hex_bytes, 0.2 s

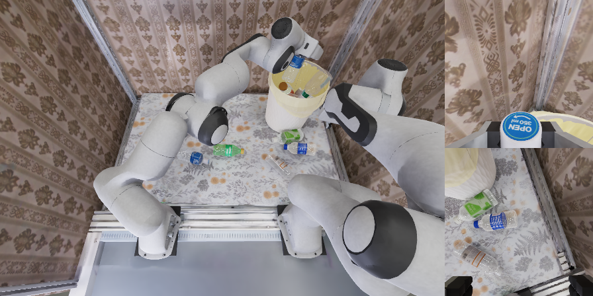R 435 643 443, 1 100 -2, 94 -2 -34, 78. L 339 573 825, 55 64 53, 72 -3 -70, 29. Camera 952, -2 87 49, 100 3 0

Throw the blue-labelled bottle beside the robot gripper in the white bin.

8008008008008008000007CB8008268088017FBAC6
